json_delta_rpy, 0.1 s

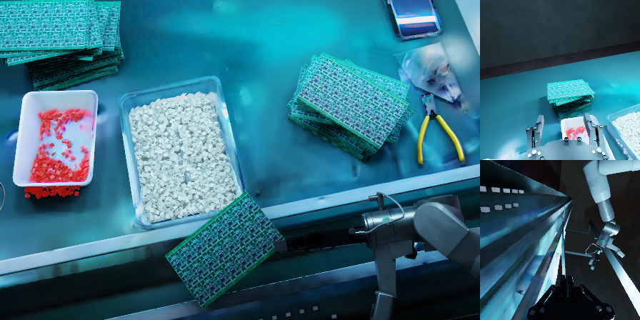R 317 -90 127, 8 98 -16, -9 17 98, 2. L 572 346 286, 94 -24 -24, -25 -97 -3, 70. Camera 162 5 982, 34 -7 -94, -19 -98 0

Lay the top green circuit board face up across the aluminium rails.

{"right": {"position": {"x": -0.7, "y": 2.0, "z": -2.1}, "rotation": {"roll": -0.1, "pitch": 0.0, "yaw": 1.1}, "grip": 0.00}}
